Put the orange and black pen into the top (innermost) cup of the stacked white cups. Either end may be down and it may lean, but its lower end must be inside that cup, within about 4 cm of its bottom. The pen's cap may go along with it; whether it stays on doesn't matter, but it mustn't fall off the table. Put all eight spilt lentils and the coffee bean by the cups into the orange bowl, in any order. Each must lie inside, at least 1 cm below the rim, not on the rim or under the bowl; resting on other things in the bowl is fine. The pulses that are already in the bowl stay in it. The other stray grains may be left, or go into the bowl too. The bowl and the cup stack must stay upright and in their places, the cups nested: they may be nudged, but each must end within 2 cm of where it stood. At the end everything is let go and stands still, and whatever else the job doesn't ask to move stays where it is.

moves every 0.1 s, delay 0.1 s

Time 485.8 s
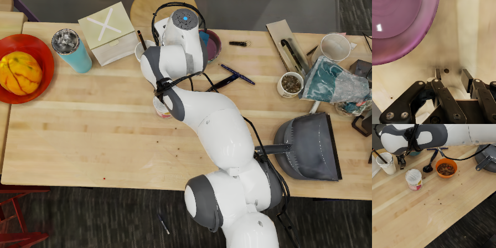C577 R484784368480598503476498403038e528689254

R504503505501501496500
R503502503501501497500
R502502501
R502502500
R502502499
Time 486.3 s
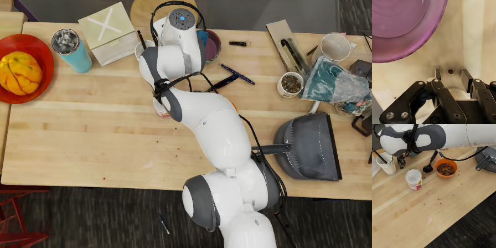C577 R484784370483598505477500403038e527690254

R502502499
R501502498
R501502498
R501502498
R501502498
R501502498
R501502498
R501501499499500500463
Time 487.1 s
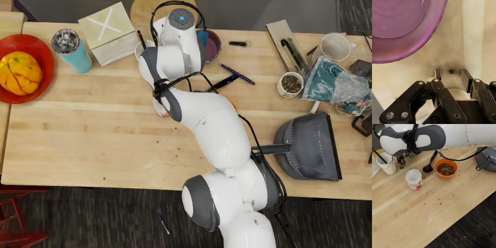C577 R485784370483598505476501403038e527690254

R500500499499500500463
R500500500500500500466
R500500500500500500476
R500500500500500500486
R501504498500500500493
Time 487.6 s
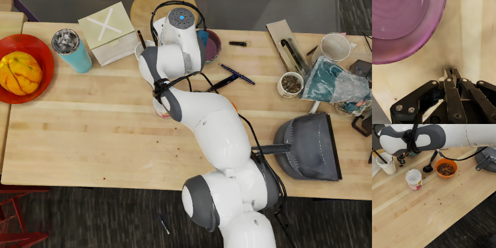C577 R485783369484599504476500403007e527689254

R501504498500500500493
R501493498500500500493
R502482497
R511462487
R521443477
R537443457
R549452439499500499493
R555468424498499498493
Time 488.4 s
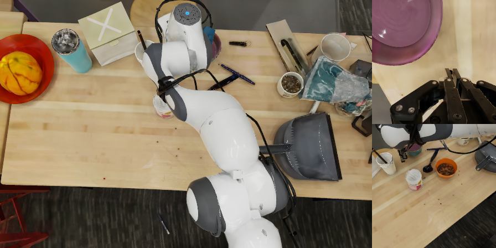C577 R492774368485599506474502403007e530679251

R556487407496498496493
R554503395494497494493
R553512389493497493493
R552511394494497492493
R552500407497497492493
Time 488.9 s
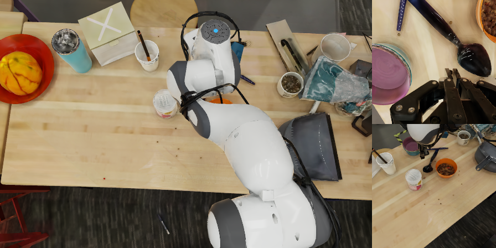C577 R514769346492600502473499404007e539655239

R545495425500497494493
R538496437502497496493
R525506453503497498493
R515515466503497499493
R505515479503497500493
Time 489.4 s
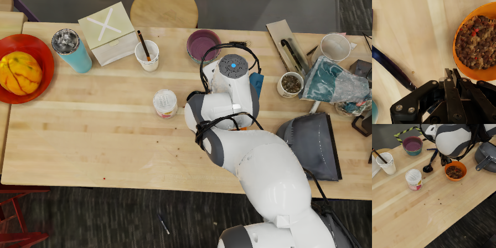C577 R530774325500600498473498404007e542644228

R500511488502497500493
R497504494503497501493
R497499498503497501493
R497496499503497501493
R497494499503497501493
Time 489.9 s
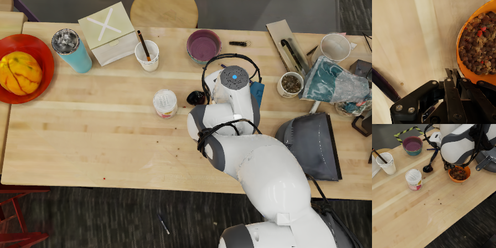C577 R532779321500600498474498404007e542644228

R497494499503497501493
R497494499503497501493
R498494498502498500493
R498494497
R498493497
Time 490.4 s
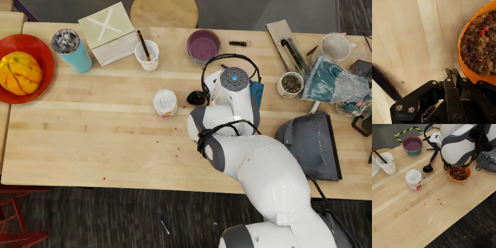C577 R531779321500600499475499403007e542643228

R498495498
R498497498
hold
hold
hold
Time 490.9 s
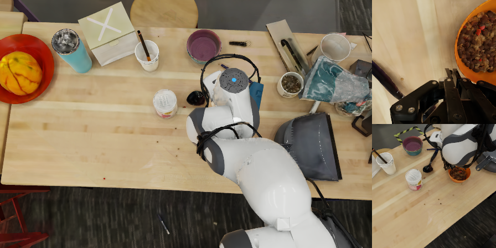C577 R531778320500600500476500403007e542642226

hold
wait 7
R500493501500500500517
R500484501500500500517
R509468494500500500517
R518454487500500500507
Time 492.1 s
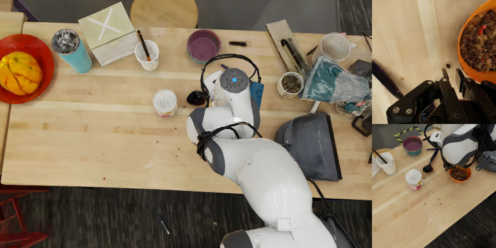C577 R531777321500600500476500403018e542642226

R536459471
R548470456
R547495452
R541516455
R521531472
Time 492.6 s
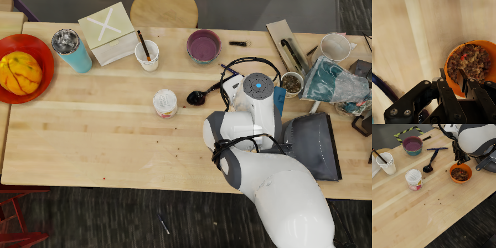C577 R544767313501600500475501403025e544635216

R504540488
R494537499
R492535504
R494526507
R497517508
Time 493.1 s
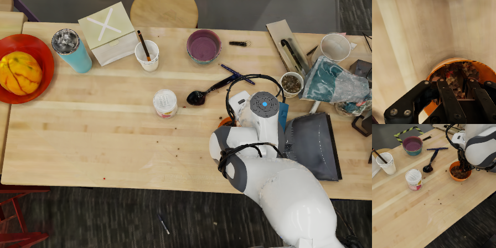C577 R549780306500600500476500403025e547637219

R498514508
R497515508
R498516507
R498516507
R498517507
R498517507
R498518507
R498518507
R498519507
R498519507
R498519507
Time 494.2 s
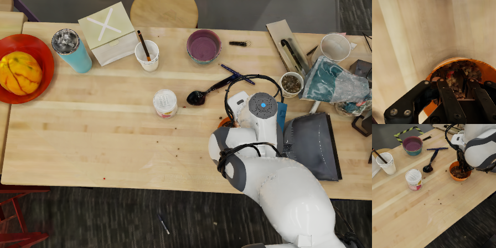C577 R548781306500600501477501403025e547637219

R498519506
R498519506
R498519506
R498519506
R498519506
R498519506
R498519506
R498519506
R498519506
R498519506
R498519506
R498519506
R499507504499501500513
R499496501499501500513
R499481501499501500510
R499466501
R498452501
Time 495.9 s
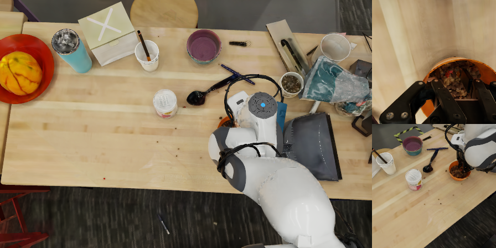C577 R548780306500600501477501403038e546637218

R497443502499503500500
R487445508499511500500
R479451514498518499500
R468468522497525498500
R461483528496529497500
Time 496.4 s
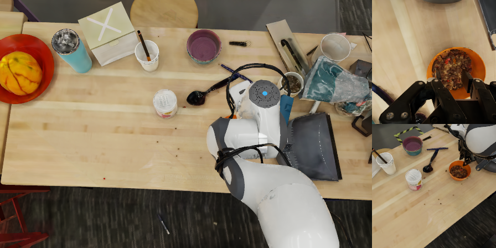C577 R547763309503600500466501406038e543632211

R463494529496526496500
R468501530496523496500
R478504526497516497500
R485504523498511498500
R493502517498507499500
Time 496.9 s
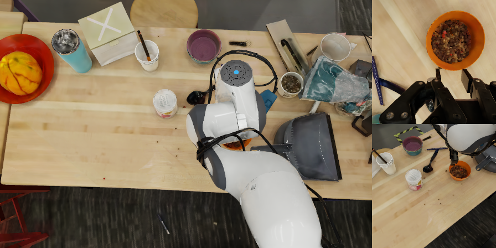C577 R535760315506600497442501419038e541635215

R497500512498504499500
R499499508498502499500
R499498506
R499498505
R499498505
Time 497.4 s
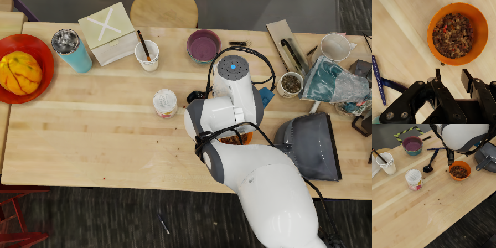C577 R533761318506600496438500422038e540636218

R499499505
R499500504
R499501502
hold
hold
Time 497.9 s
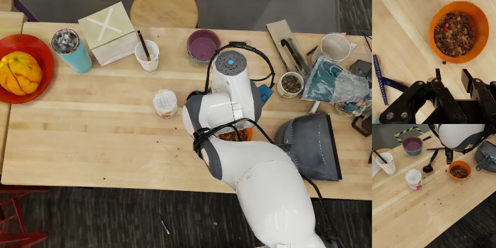C577 R533761319507600495437500422038e540637220

hold
hold
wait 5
R496512504501504501489
R492525510503507503489
R492544510505513505492
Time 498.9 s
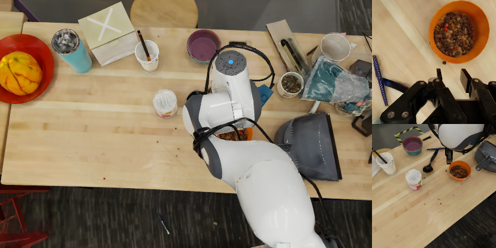C577 R533761320507600494437500423035e540637220

R493559509507517507500
R496558504506514506500
R498550500504509504500
R499533498502505503500
R498519498502502502500
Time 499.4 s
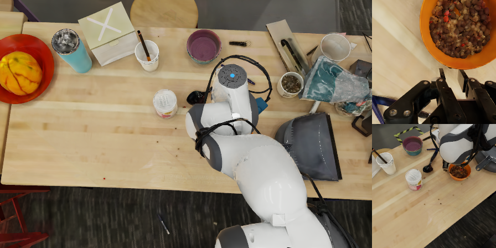C577 R532780322502600498426500433027e541644228

R498510499502501502500
R498506499502501502500
R499505499502501502500
R499505499
R499505498
R498506498
R498506498
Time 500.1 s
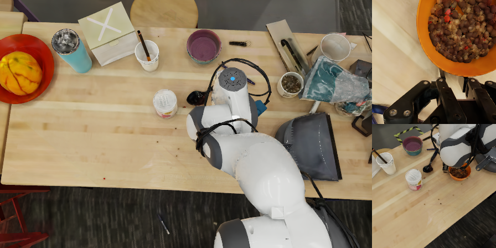C577 R532783321501600498425500434027e541645230

R498506499
R498505499
R498505499
R498504499
R498504499
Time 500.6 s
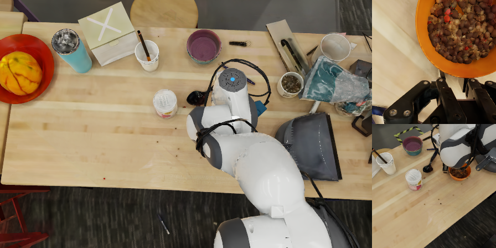C577 R532784321501600499425500434027e541646231

R499504498
R499504497
R500504497
R500504497
R500504497
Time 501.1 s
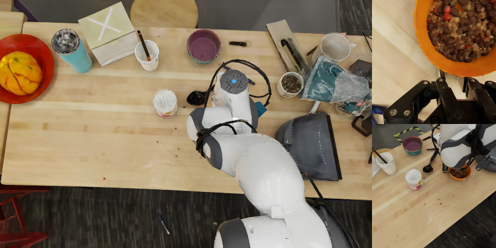C577 R532784322500600500424500435027e541646230

R500504497
R500504497
R500504497
R500504497
R500504497
R500504497
R500502498500499500474
R500500499500499500474
R501500498500499500477
R501500498499499500488
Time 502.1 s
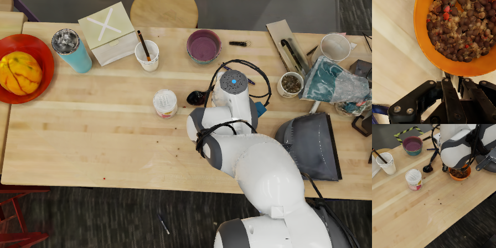C577 R531784322500600501424500435013e541646230

R500488501499499500492
R498476503499499500492
R496453506499499500492
R495432507
R502423494
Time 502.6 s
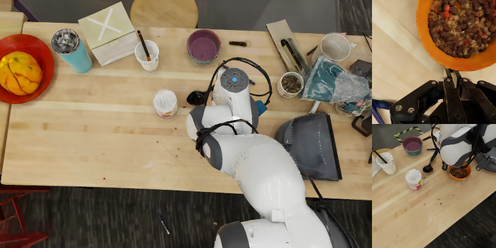C577 R531779323499600501424500436009e541644228

R510423480
R523450459
R534477443
R533511443
R527532453
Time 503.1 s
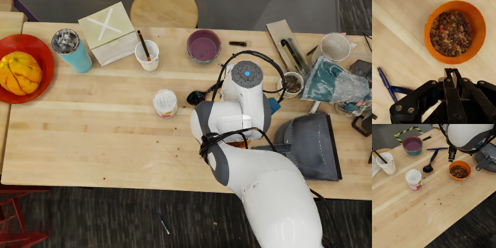C577 R535760318499600501424500435009e541635216

R515539470
R507538483
R503528494
R503521501
R503510504
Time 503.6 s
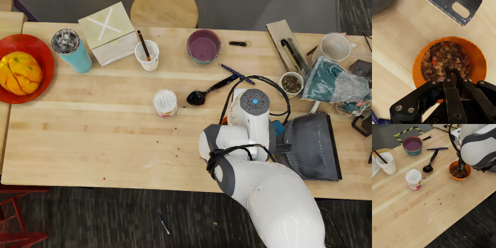C577 R541775305499600500423499436009e542635215

R503503504
R503499504
R503497504
R503497504
R503497504
R503497504
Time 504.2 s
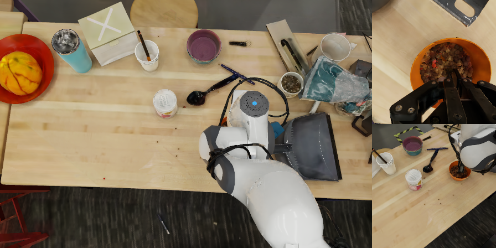C577 R541777305499600500423499436009e542636217

R503497504
R503497503
R502498502
hold
hold
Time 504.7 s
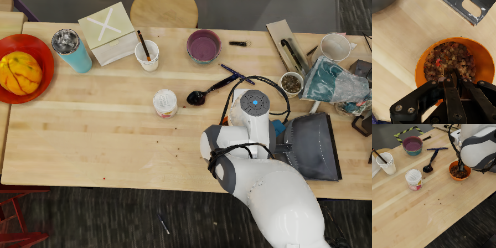C577 R543776306500600501425500434009e543636217

R498500499
R498500499
R498500498
R499500499
hold
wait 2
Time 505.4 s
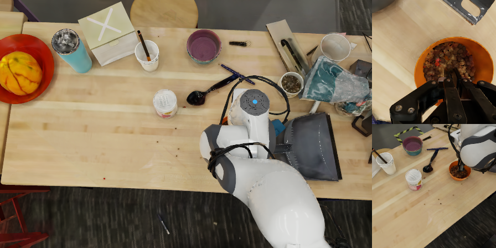C577 R542776306500600500425500434009e543636217

R500500500500500500522
R500500500500500500522
R500492500500500500521
R500483500500500500511
R496471496503500497500
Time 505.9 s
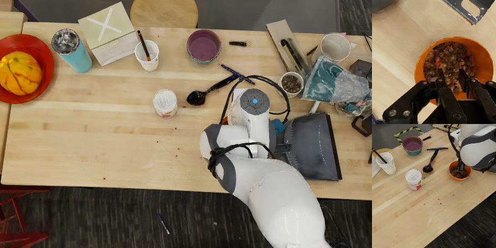C577 R542776306500600500425499434030e542635216

R493460492506500494500
R483463481510501489500
R474470468512501486500
R466486460513501487500
R464497457513501489500
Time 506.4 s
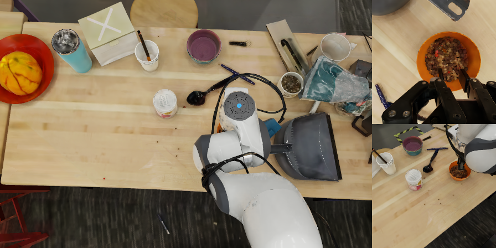C577 R539766305512599507426514434031e540631208

R475513467510502494500
R486523478507502498500
R496527490504502501500
R500527497503501502500
R501524501502501502500
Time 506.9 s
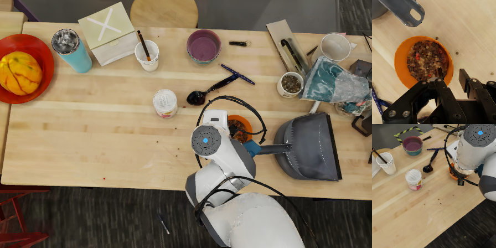C577 R532770296521596516428526435031e537629203

R500520502502501502500
R498513502502501502500
R497507503502501502500
R496503504502501502500
R496502504502501502500
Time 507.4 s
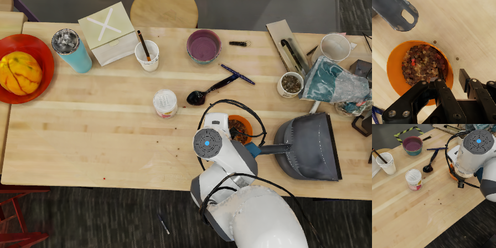C577 R533776295521597515428526435031e538631208

R496502503502501502500
R496502503502501502500
R497502502
R497502501
R498501500
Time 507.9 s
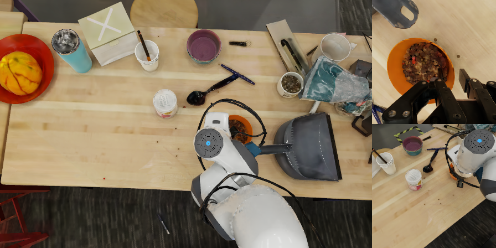C577 R533776296520597517427526437031e538631208

hold
hold
hold
hold
R501499499500500500470
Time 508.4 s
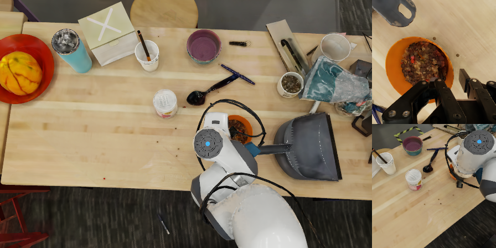C577 R532776297520597517427526437031e538631209

R500499499500500500470
R500499499500500500474
R500500499500500500484
R500499499500500500494
hold
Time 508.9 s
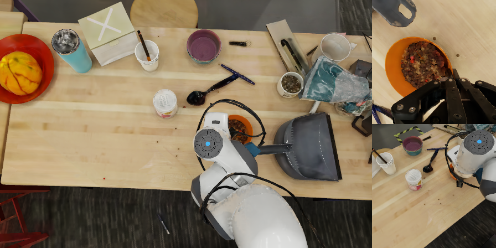C577 R532776297520597517427526437004e538631209

R500494499
R500489500
R495484506
R490480512
R484483519
R481487523
R479492525
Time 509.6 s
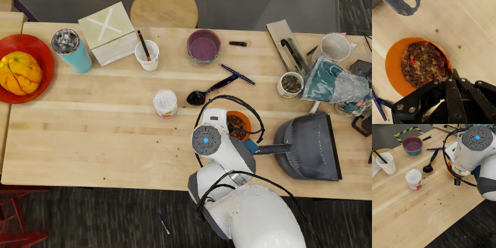C577 R530773300519596519427527438004e537631208

R478497527
R479503526
R480508525
R484513519
R489516514
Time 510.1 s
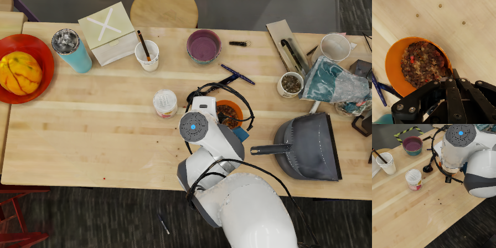C577 R523771308519596520428527437004e535633212

R493516508
R496513506
R497508505
R497503505
R498500505
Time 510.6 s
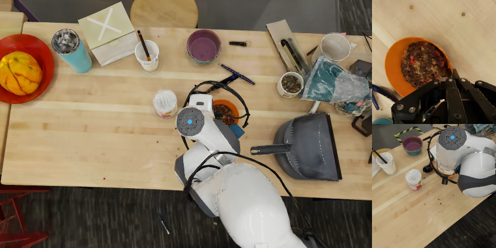C577 R521776310519597517427526436004e535636217

R498500504
R498500504
R498500504
R499500503
hold
hold
